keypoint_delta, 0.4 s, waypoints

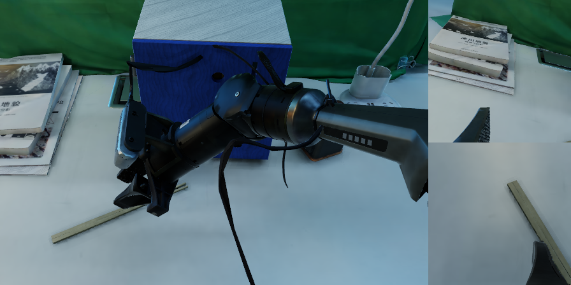R -114 431 316, -73 68 -5, -7 0 100, 39. L -272 352 172, -8 18 98, 97 -23 12, 100. Camera 516, 2 72 69, 100 -3 0

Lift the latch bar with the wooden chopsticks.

R469532515502492482489492472
